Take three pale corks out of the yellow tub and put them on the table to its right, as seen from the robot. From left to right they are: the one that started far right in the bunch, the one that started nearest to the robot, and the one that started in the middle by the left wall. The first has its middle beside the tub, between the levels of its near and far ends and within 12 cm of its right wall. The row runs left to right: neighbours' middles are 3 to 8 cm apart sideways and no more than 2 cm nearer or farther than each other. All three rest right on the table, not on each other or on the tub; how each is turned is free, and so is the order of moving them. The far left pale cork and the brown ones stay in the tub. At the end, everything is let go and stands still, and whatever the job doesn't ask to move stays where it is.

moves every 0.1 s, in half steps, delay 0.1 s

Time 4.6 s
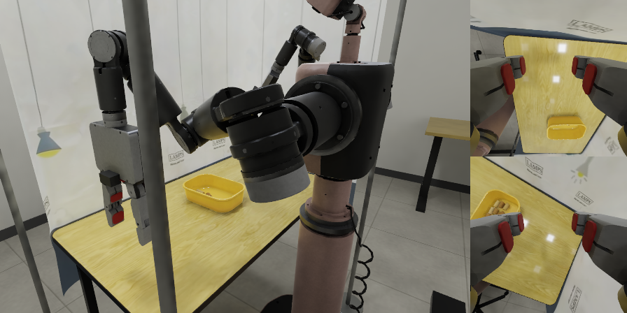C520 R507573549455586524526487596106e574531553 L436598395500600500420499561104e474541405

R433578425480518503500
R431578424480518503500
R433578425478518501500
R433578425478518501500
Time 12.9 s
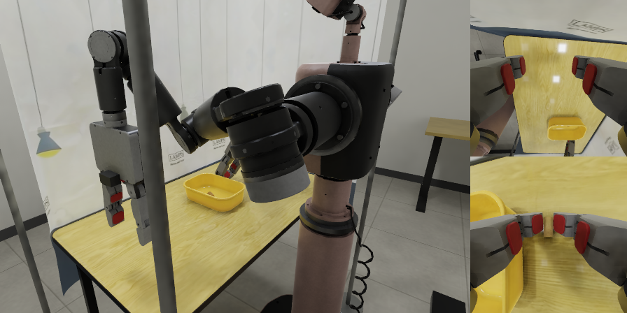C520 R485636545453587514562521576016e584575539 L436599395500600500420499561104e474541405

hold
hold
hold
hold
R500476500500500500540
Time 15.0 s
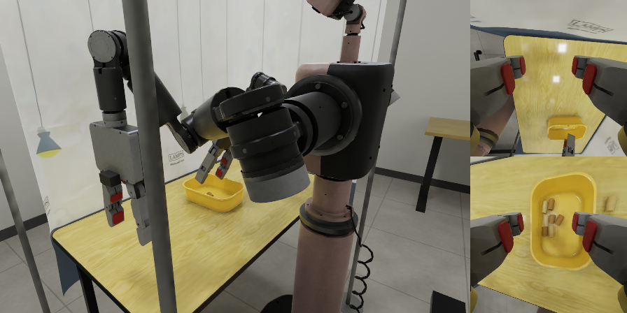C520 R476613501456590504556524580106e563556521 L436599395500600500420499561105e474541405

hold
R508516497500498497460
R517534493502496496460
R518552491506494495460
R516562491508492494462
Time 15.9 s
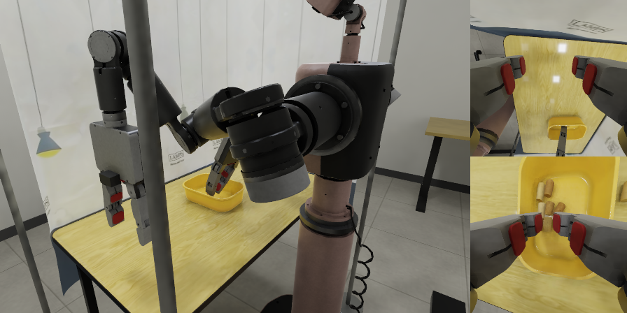C520 R478629499459591505553519583027e566562519 L436599395500600500420499561105e474541405

R500524500e510524480
R502524496
R505514504
R506504508
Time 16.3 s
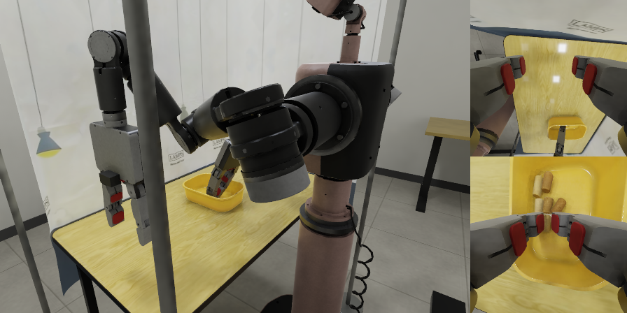C520 R478633499459591505553519583027e568566518 L436599395500600500420499561105e474541405

R506500508
R507500510e507512490
R505502506e507514485
R503506500
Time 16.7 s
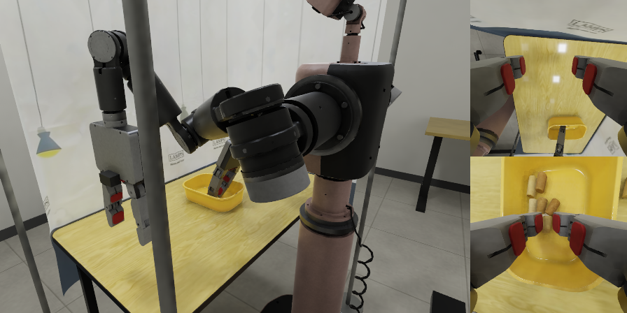C520 R480633501460591506553518583024e569568518 L436599395500600500420499561105e474541405

R502506499
R499504498
R498504497
R498504497
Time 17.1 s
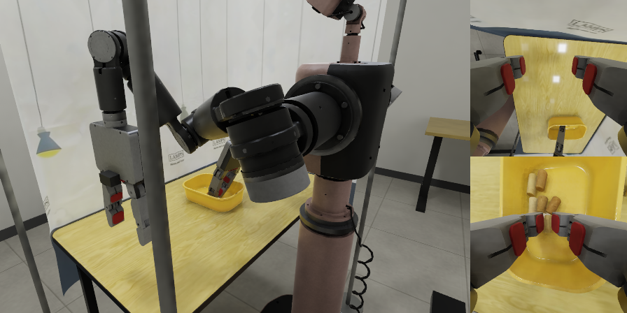C520 R480634501460591505553518583025e569568517 L436599395500600500420499561105e474541405

hold
hold
hold
hold
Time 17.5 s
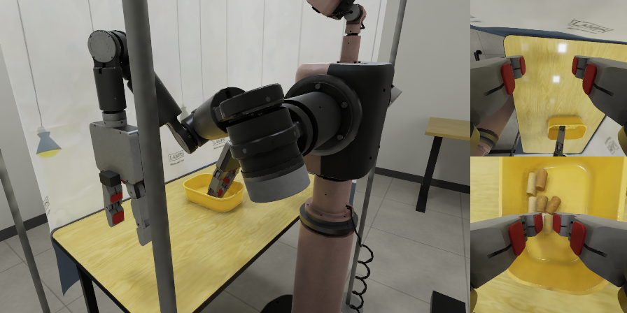C520 R480635501460591505553518583027e569568517 L436599395500600500420499561105e474541405

hold
hold
R500504500500498500490
R500508500502498499490
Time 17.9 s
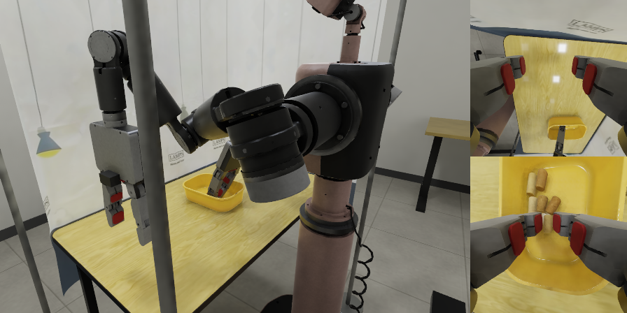C520 R479635500459591505552519583017e569568517 L436599395500600500420499561105e474541405

R502506499
R500506500
hold
Re504506492
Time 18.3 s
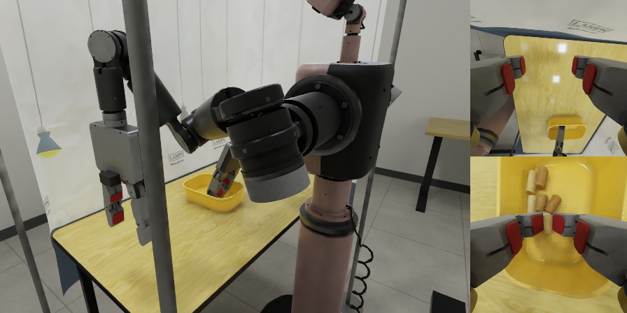C520 R479636501460591505552518583013e569568516 L436599395500600500420499561105e474541405

R502490499e500502490
R500480497
R500454500
R500432500
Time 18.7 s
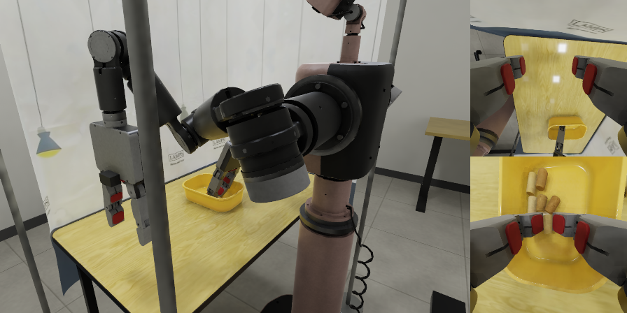C520 R480631501460592506552517583014e568567515 L436599395500600500420499561105e474541405

R502424506
R508422514
R507444517
R506466515e497482530
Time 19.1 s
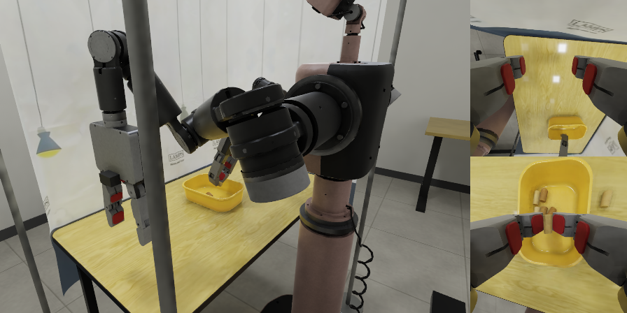C520 R481616504460591506552517583014e565561516 L436599395500600500420499561105e474541405

R506484508e499490526
R500496507
hold
hold
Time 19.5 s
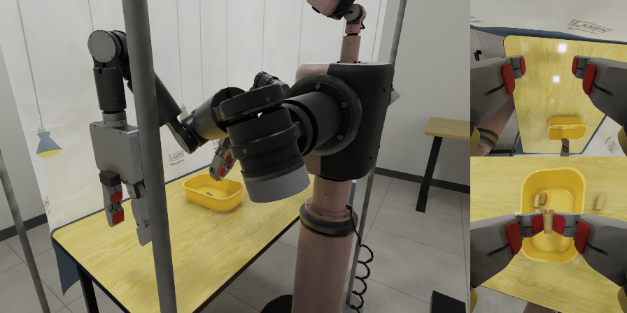C520 R482614504460591506552518584014e565559520 L436599395500600500420499561105e474541405

hold
R507500522500502500500
R513498548
R518498579502506499500
R524498599502508499500
R527496607503510498500e523500565
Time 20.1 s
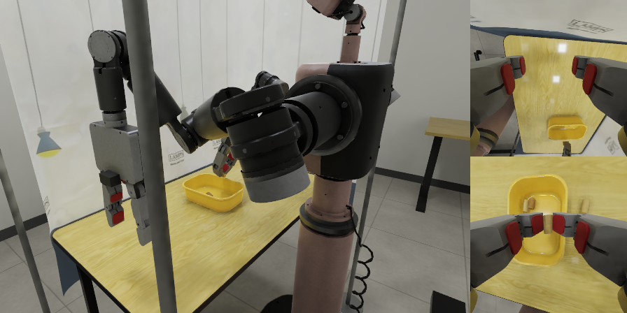C520 R486614520461592508555517582014e567560527 L436599395500600500420499561105e474541405

R528498609503510498500e525496564
R527498614504510499500
R528498611503512498500
R525524601503512498500
